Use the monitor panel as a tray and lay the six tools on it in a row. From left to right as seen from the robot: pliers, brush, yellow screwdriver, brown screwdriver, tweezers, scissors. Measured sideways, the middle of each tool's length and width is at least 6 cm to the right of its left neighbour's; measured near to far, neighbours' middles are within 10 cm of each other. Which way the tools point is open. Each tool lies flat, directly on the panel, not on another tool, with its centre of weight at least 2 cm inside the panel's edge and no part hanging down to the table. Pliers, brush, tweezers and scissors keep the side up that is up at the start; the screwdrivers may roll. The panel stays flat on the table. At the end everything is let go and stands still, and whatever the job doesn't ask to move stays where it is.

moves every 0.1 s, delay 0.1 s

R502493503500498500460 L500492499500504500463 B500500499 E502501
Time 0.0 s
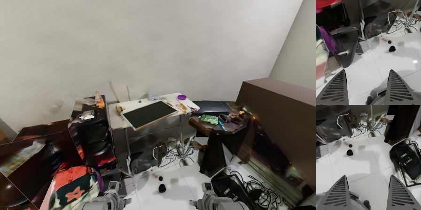C530 R561719341501589545600499500119e551609228 L443719341498588547600500504118e435609227 E500530

R504486505500496500460 L500484499499508500463
R507474510501493500460 L499474496498513501481
R509467514502491501474 L499467496498517501500
R511460517502490501482 L497460495498521501500
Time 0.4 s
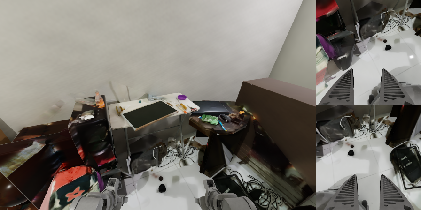C530 R562712343497589545600500507059e556610228 L444711341505589546600500490079e427607228 E500530

R514456517501489500500 L496455494498523501500
R516453519502488500500 L495452495498524502500
R517453519502488500500 L495451496499524502500
R517453517502488500500 L495451496499524502500
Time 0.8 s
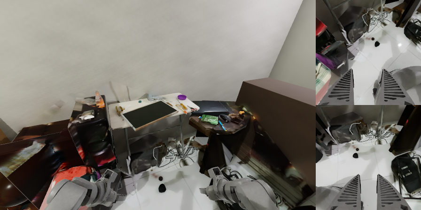C530 R566695349488588545597501523047e571609232 L444693338519590539591499459080e406597232 E500530

R517452517502488500500 L495451495499524503500
R518452517502488500500 L494451495499524503500
R517452516501489500500 L495452494499525503500
R518453515499498499500 L495455496499525507500
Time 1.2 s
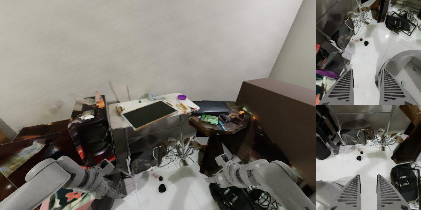C530 R572678354479587544592502539047e588605238 L444675335529591529573498431080e388579241 E500530

R519452513496506498500 L496457496499526511500
R510469510498505498500e552463529 L496472501500516507500
R519462509496508496500e556454535 L495470503501516507500
R525450510494511496500e553447543 L500466494499522509500
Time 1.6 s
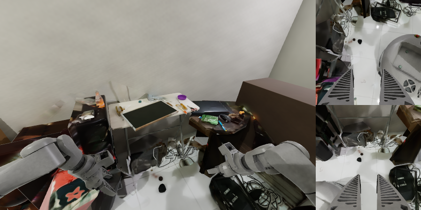C530 R574666358480588542593504537047e601598247 L443662332527595518549502413080e380561252 E500530

R530437512493513496500e551439549 L497456498500526511500
R534427513492515495500e545437552 L494452502502527512500
R538421514492517495500e543431551 L495451503502526511500
R541416514491518495500e542424548 L497452502502526511500
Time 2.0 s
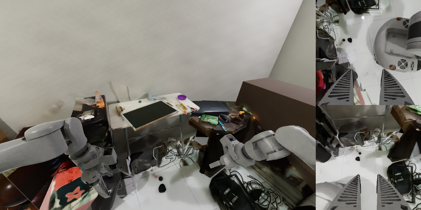C530 R576656360484591539595504530047e611587257 L443648326517598505515502401080e378545262 E500530

R541421513492517495500e537426540 L498453501501526510500e502440526
R542427513494516495500e531432532 L497446505503528511500e504423528
R537445511497513495500e523447519 L497444504503527510500e507421525
R527464513500508497500e514465508 L496441503503528510500e511415522
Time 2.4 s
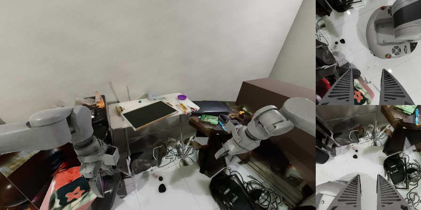C530 R583639361491594532598503518047e620571267 L443640323508600499489500401080e379533270 E500530

R512484509502503499500 L495448503503522509500e509427514
R502493505 L493455505503517507500e508439508
R501498502 L492463507504512506500e506452502
L493471511505508504500e503467498
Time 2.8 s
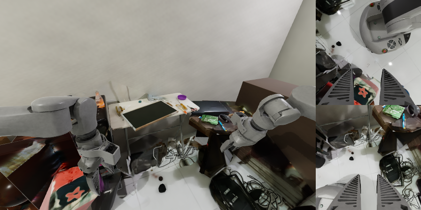C530 R587632364494594533599501513047e624563269 L442632321502600496473497404080e380521275 E500530

L498478514505504501500e501482497
L501490509503501500500
L502497502
hold
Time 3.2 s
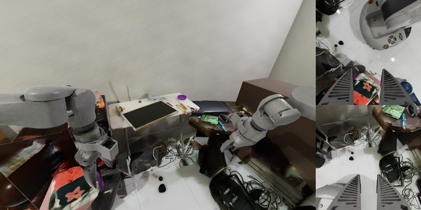C530 R587633364495594533599501513047e624563269 L441626324500600500468500405080e381513275 E500530

B505500501
B510500502
B515499503
B519499504
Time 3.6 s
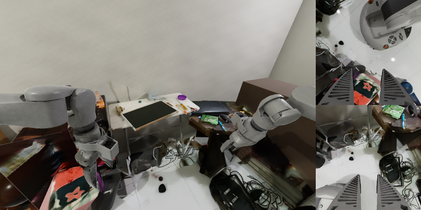C530 R588633364495594533599501513047e624563270 L441626324500600500468500405080e381513275 E500530

B521499504
B522499504
B522499504
B522498504
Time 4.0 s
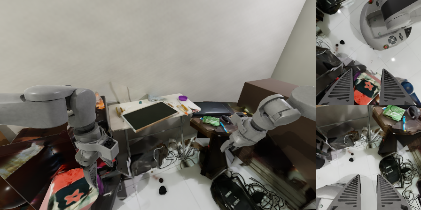C530 R589633370494594533599501513047e625564275 L443627330500600500468500405080e383514280 E500530

B521498504
B521498505
B521498505
B521498505
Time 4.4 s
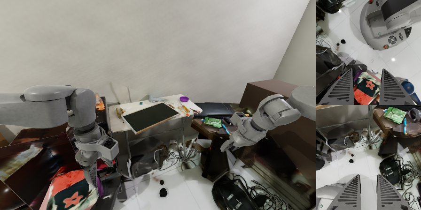C530 R590633365495594533599501512047e626563270 L444626326500600500468500405080e384513277 E500530

B522498504
B522498504
B522498504
B522497505
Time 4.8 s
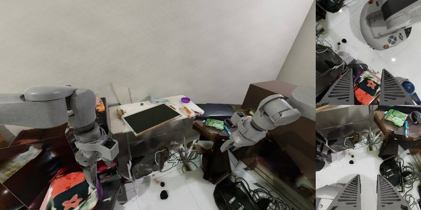C530 R589633365495594533599501512047e625563270 L443627326500600500467500405080e383514278 E500530

B521497505
B521497505
B521497504
B521498504
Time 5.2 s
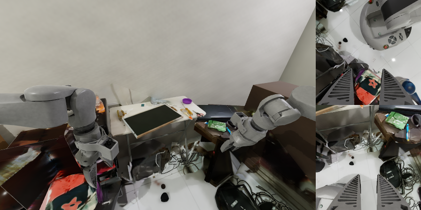C530 R590634363495594533599501513047e626564268 L444627322500600500468500405080e383514274 E500530

B521498504
B522498505
B522498505
B522498505
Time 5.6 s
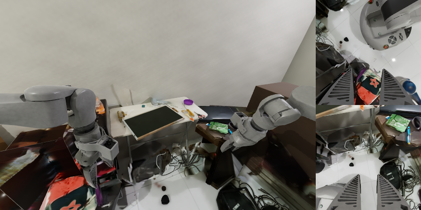C530 R591633369495594533599501513047e627563275 L445626329500600500468500405080e385513280 E500530

B522498504
B521498504
B521498504
B521498505
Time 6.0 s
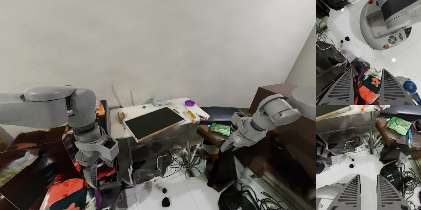C530 R590632372495594533599501513047e626562277 L444626331500600500468500405080e384513282 E500530

B521498505
B521498505
B521498505
B522498504
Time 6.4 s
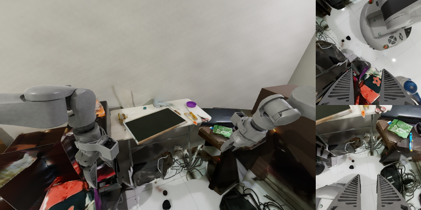C529 R590635367494594533599501514047e627565273 L444628326500600500469500405080e384515276 E500530

B522498504
B522498504
B522498504
B521498505
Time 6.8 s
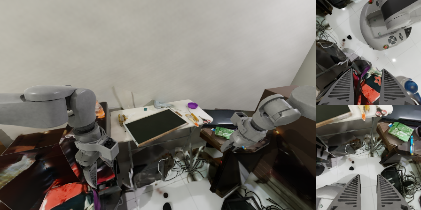C530 R590634368495594533599501513047e627564273 L444627328500600500468500405080e384514279 E500530

B521499505
B521499505
B521499504
B522499504
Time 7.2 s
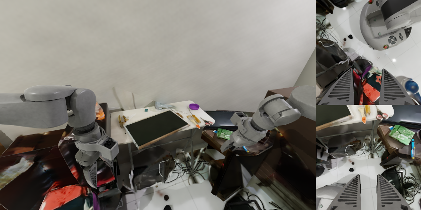C529 R588632366495594533599501513047e624562271 L442626326500600500468500405080e382513278 E500530

B522499504
B522499505
B522500505
B521500505
